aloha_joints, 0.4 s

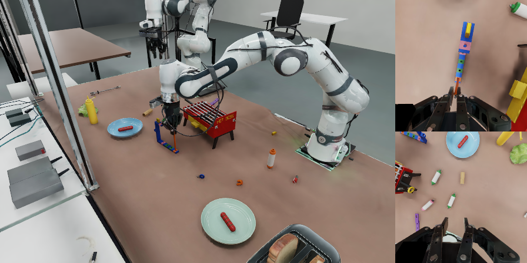R joints 19 -41 -7 -146 -4 107 -9, 334 -459 342, -1 0 -100, 42 -91 0, 36. L joints -37 47 -6 -70 5 117 31, 567 34 129, 0 1 -100, -96 -28 -1, 7. Camera 1126 908 806, -53 -65 -55, -78 63 0
[-0.641, 0.817, -0.104, -1.227, 0.081, 2.034, 0.545, 0.09, 0.333, -0.714, -0.114, -2.556, -0.069, 1.863, -0.161, 0.43]

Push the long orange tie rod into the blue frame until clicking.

[-0.639, 0.824, -0.105, -1.212, 0.075, 2.027, 0.553, 0.00, 0.333, -0.714, -0.114, -2.556, -0.069, 1.863, -0.161, 0.43]
